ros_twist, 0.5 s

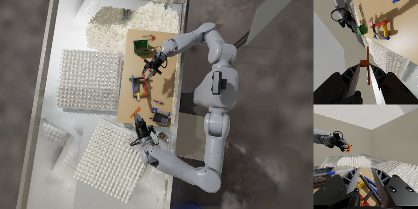R 440 -57 248, 57 82 2, 82 -57 0, 29. L 464 188 312, 47 -85 -25, 28 41 -87, 22. Camera 334 175 1167, 1 -7 -100, -99 -10 0

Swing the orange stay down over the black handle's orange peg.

right_twist: {linear: {x: 0.000, y: -0.006, z: -0.002}, angular: {x: -0.02, y: 0.00, z: -0.02}}
right_gripper: {position: 0.029}
left_twist: {linear: {x: 0.001, y: -0.002, z: 0.001}, angular: {x: 0.00, y: 0.00, z: 0.00}}
left_gripper: {position: 0.000}
